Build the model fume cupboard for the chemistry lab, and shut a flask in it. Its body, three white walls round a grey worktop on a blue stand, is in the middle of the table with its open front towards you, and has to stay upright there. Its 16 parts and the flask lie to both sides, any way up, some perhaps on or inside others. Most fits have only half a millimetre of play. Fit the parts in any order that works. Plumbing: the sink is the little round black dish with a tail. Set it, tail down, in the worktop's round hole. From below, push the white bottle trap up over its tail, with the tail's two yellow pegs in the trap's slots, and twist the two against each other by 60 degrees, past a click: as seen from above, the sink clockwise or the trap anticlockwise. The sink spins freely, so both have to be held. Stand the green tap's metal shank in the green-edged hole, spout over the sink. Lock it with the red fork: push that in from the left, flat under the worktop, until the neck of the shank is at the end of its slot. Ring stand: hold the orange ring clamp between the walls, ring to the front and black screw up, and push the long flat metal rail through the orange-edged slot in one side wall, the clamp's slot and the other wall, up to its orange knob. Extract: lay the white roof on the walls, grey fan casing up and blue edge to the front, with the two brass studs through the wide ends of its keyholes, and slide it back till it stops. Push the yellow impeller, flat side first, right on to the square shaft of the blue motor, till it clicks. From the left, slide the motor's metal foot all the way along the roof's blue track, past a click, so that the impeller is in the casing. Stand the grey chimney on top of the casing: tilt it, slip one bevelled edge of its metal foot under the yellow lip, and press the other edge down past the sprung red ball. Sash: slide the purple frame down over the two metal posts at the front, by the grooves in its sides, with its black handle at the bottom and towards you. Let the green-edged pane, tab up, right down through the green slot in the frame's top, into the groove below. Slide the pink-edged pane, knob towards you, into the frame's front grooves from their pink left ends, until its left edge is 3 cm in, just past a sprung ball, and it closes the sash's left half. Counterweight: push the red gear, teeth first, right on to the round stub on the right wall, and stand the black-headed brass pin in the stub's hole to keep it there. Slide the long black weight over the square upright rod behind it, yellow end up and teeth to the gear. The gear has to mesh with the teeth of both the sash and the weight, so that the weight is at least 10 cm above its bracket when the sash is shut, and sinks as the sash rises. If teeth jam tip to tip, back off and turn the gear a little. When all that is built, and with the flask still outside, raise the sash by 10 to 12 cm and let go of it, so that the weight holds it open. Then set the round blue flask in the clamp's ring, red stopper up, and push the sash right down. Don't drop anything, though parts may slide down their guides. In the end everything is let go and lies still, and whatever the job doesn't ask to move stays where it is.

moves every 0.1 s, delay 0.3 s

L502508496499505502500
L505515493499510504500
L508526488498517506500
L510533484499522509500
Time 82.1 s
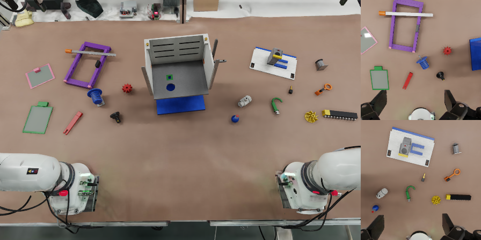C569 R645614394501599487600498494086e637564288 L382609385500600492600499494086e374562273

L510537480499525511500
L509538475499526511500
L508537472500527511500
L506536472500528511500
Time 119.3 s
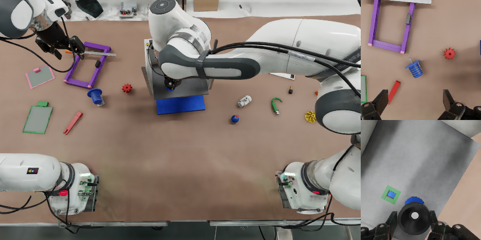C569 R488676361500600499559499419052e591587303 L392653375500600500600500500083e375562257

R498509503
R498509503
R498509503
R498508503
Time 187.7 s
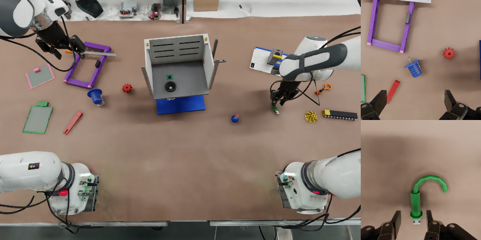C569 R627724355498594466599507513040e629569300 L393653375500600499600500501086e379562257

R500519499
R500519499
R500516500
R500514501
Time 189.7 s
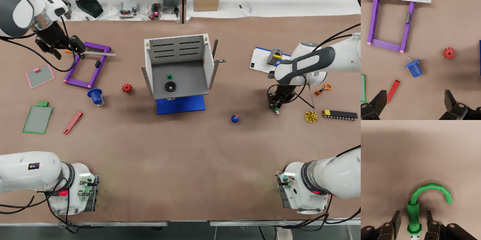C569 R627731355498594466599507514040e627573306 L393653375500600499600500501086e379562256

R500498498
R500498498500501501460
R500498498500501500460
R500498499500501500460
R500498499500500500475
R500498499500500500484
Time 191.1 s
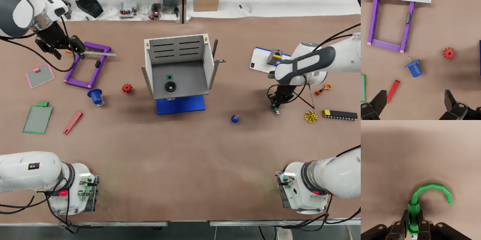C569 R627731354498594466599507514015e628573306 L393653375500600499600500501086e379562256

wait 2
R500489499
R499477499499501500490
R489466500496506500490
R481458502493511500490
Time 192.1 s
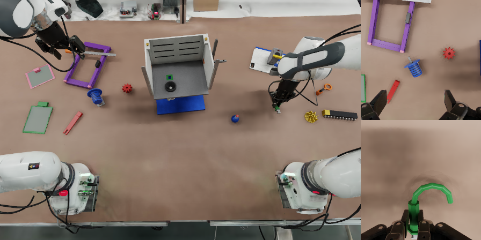C569 R623720353494592460599509507016e629570300 L393653375500600499600500501086e379562256

R470475509490515500490
R467473509489517500490
R471476509490515500490
R470475510490516500490
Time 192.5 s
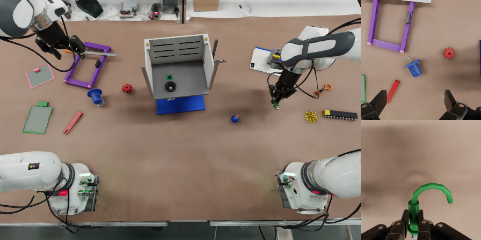C569 R616711353487588454599511493016e630568297 L393653375500600499600500501086e379562256

R468473510489517499490
R472478509490515499490
R470476510489515499490
R468474510488516500490
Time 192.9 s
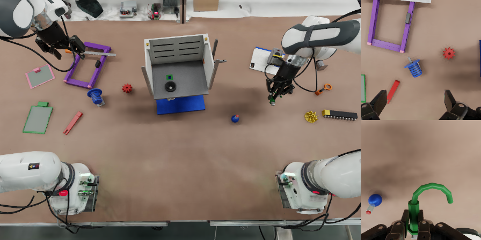C569 R609703354479583448597511478016e630568297 L393653375500600499600500501086e379562256

R472478510489515499490
R471477511489516499490
R469476511488517499490
R472480510489515499490
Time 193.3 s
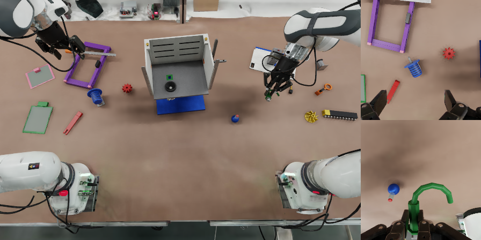C569 R601693354470577444592509463016e630568297 L393653375500600499600500501086e379562256

R471478511488515499490
R469475511487517499490
R473479510489515499490
R472477511488516499490
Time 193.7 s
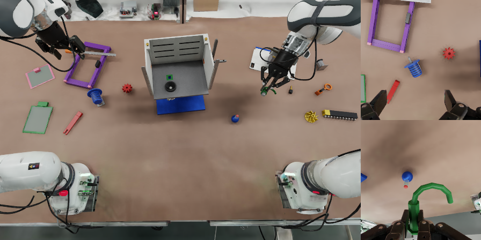C569 R592685355460570441586506449016e630568297 L393653375500600499600500501086e379562256

R470475510488517500490
R473478509489515499490
R472475509489515499490
R470472509488517499490
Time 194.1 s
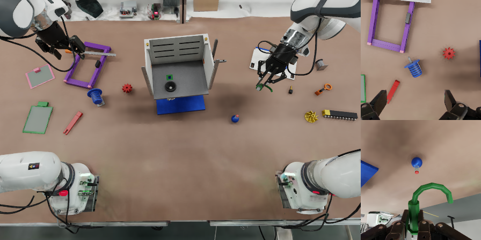C569 R584676356451563440577500436016e630568297 L393653375500600499600500501086e379562256

R473475509489515499490
R472473508488516499490
R470471508487517499490
R473476508488515499490
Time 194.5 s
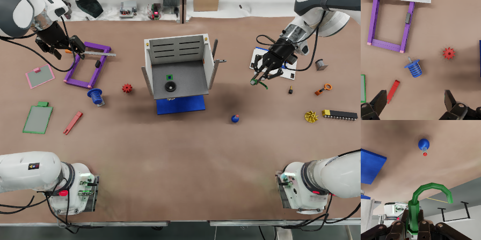C569 R575667357440555443565493425016e630568296 L393653375500600499600500501086e379562256

R472475507488516499490
R470474506487517500490
R474478505488515499490
R472477503488516499490
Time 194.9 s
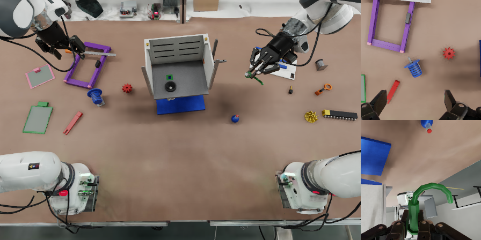C569 R567657359431549446554486417016e631566293 L393653375500600499600500501086e379562256

R470475504487518499490
R472479505489516499490
R471479505488517498490 L509494497501500499500
R468477506487519498490 L517488495502500498500
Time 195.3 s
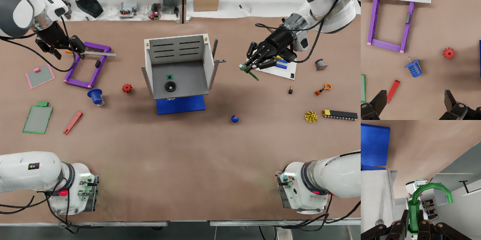C569 R560649360424542451544478413016e632565290 L393653375500600499600500501086e379562256

R471482506489517498490 L519486494503500498500
R468478505487518498490 L532475490504500497493
R465474505486520499490 L542467486505500496493
R461470507484523499490 L553459482506500495488
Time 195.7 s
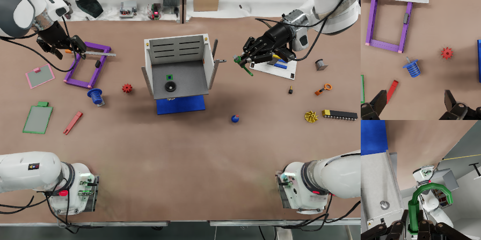C569 R552640361417536458531469410016e633564284 L395652374501600500600499500086e379562255

R459469506483524499490 L558454479506500494494
R463473505484522499490 L553456480506499494489
R467478504485520499490 L547460482505499495495
R472482505486518499490 L541465484504499495495
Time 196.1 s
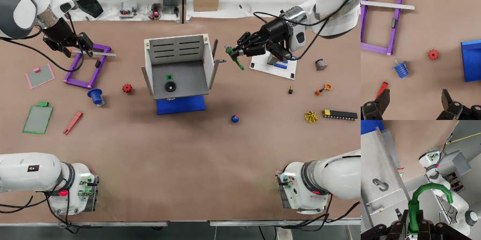C569 R540628362409530472513456411016e634562276 L410643371507600507600493498074e379564249

R481492506490514499490 L527476489501499497500
R481493507490513500490 L527477490501499497495
R479492508489514500490 L530476490501499497495
R475490509487516500490 L537472489501499496500
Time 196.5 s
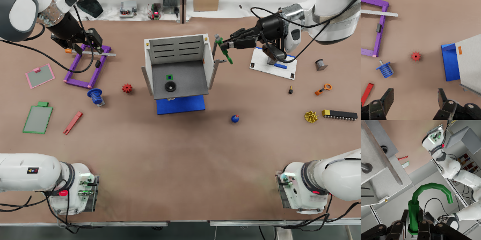C569 R532621362405527483501447415016e635561269 L422634367512598513599488497068e379565242

R479493506490512499490 L529476490501500497500
R478491505490513499490 L530475488501500497494
R478489506489514500490 L531473488501499496494
R475488508488516501490 L536470486502499496495
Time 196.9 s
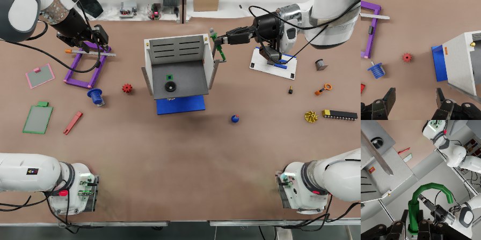C569 R526617364404525492491440420016e635561265 L431628365515597516599485497063e379566240

R481492505490512500490 L527476489501499497500
R480492505490512500490 L529475488501500497495
R479490507489513501490 L530474488501500497495
R475486509488516501490 L536471487502499496495
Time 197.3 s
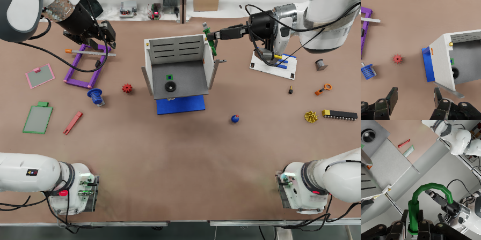C569 R519612364403524502482434427016e636561262 L441620362519596520598481495058e379566238

R479489507490512501490 L528477489501499497500
R477487507490512501490 L529476489501499497495
R476485509489513501490 L530475489502500497495
R473483511488516501490 L536471488502500496495
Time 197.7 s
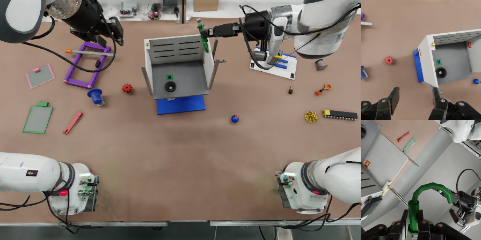C569 R514609364404524511474428435016e635561259 L450614359523595523597478494052e379567237

R476487509490512501490 L528476491501500497500
R475487508490512502490 L530475491502499496495
R475487511489512502490 L532475492502499496495
R473487513488514502490 L537472491502499495495
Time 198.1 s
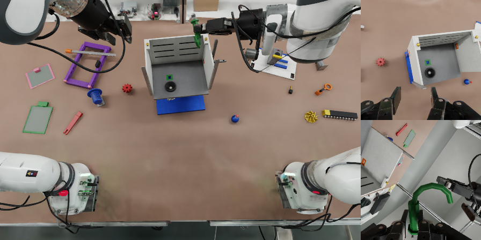C569 R510605365405525519469424443016e635561258 L458609356526593526597475493047e379567237

R475491512490511502490 L530477493502500496500
R475493512491509502490 L532476494502500496495
R477497514492508502490 L535475495502500496495
R477499517491509502490 L540472494502500495500
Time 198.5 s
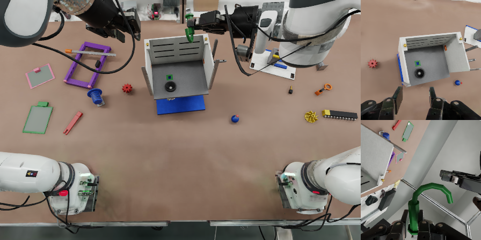C569 R505600365407526528464420453016e634561257 L466602353529591529596472492042e380567236

R479501516493507501490 L533478497501500496500
R481503514494505501490 L531479499500500496500
R484504514495503501490 L529481503500500496500
R487505514496503501490 L529482504500500496500
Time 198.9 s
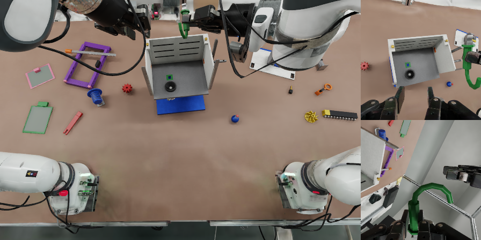C569 R502597365409526533462417459016e633561257 L475596349532589533595470490037e381568236

R488505513496503501490 L527483505500500497500
R489505513496503501490 L523485506
R489505511497502501490 L519487508499499498493
R491506508 L516488510500499499493
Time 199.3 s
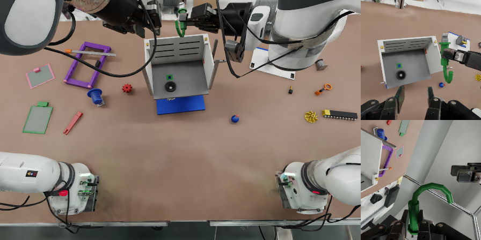C569 R501597365410526534461417461016e632561259 L482591346535587535594467489037e381568236

R494505506 L513490511500499499494
R498503503 L512490511
L511491511
R503497498 L511490511
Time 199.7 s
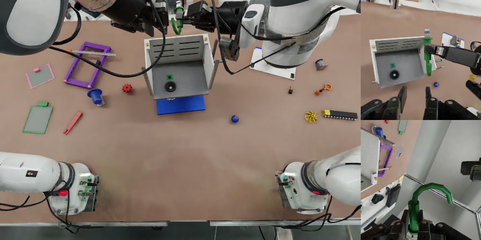C569 R497598368410527535461415465016e630561262 L488588344538586535593464488030e382567238

R504497497 L509492512500499500500
R504498497 L506493513
R504498497 L503495513
R504498497 L502496513
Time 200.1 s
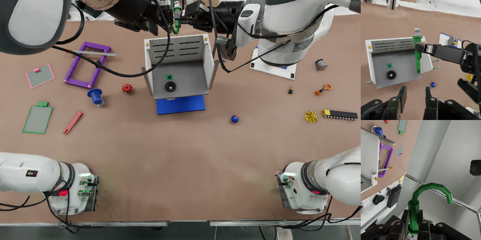C569 R497599369410527535461415465016e629561264 L490586343539585535592463487030e383567238

R504498497 L502496513
R504499497 L502496513
R504500497 L502497512
R503502497 L502498508
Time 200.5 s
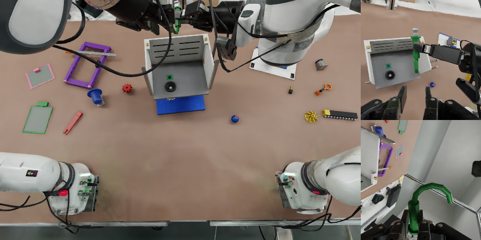C569 R497598369410526535461415464016e629561264 L490586343539585535592463487030e383567239

R502503497 L502499504
R501503498
R501501499 L499500497
R500500499 L497501496
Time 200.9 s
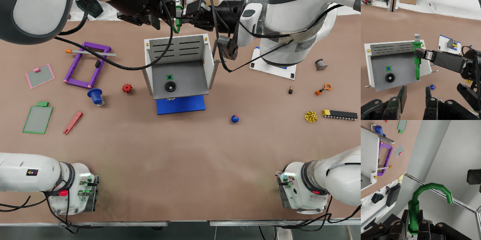C569 R498598369410526535461415464016e629561263 L491585347539585536592463488030e384566242

L497501496
L497501497
L497501498
L497500498
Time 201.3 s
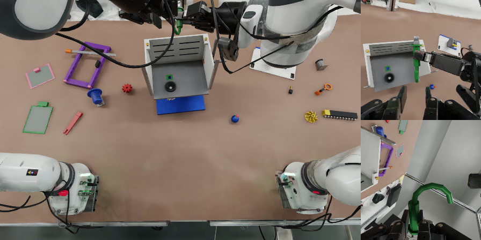C569 R498598368410526535461415464016e630561263 L492585347539585535592463488030e384566243

L497500498
L497500498
L497500499
L502510503
L507520509501499501500
L507520509
L510524513
L512523515502500500500
L513523516
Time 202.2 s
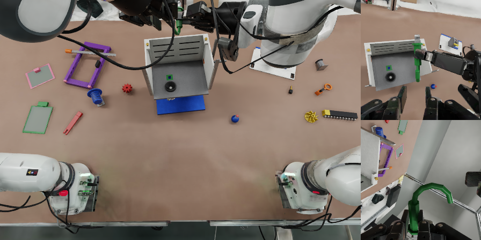C569 R498598368410526535461415464016e630561262 L492587347537586535593465489030e385566243

L513521515
L512516513
L511513512
L511512512
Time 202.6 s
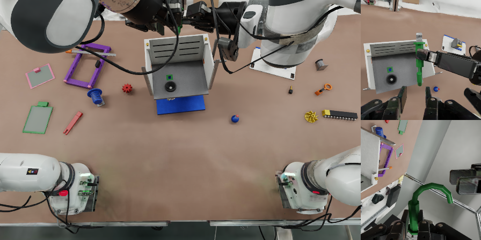C569 R498598368410526535461415464016e630561262 L494593349535586537594467489030e386566243

L512512511
L512513511
L512513511
L512513511
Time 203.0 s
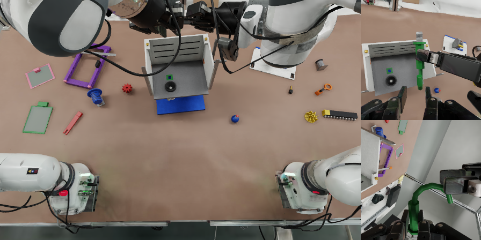C569 R498598368410526535461415464016e630561262 L494595350535586538594467489030e386566243

L510510510
L509508509
L508506508
L508504507
